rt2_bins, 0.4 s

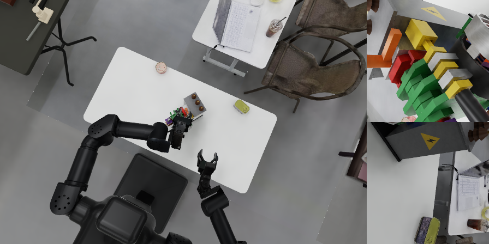R 433 -227 204, 81 18 -55, 22 -98 0, 71. L 566 -11 279, 69 15 -71, -21 98 0, 39. Camera 423 -72 1383, 9 4 -100, 45 -89 0

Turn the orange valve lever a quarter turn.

0 128 128 128 128 128 128 87 135 129 120 128 128 126 159
